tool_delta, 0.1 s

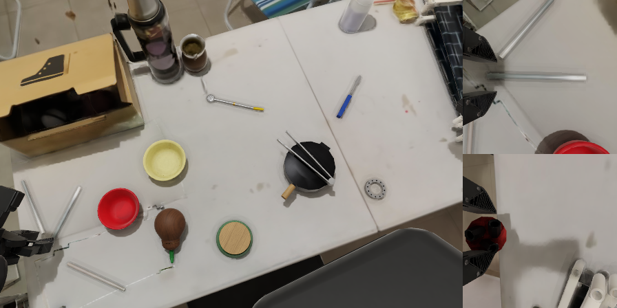R 653 783 208, 31 92 -22, 88 -19 43, 48. L -471 808 41, 5 99 15, 95 0 -33, 41. Camera 862, 0 95 31, 100 0 0

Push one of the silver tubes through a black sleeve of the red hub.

R500500500500500500455 L501499511500500501484
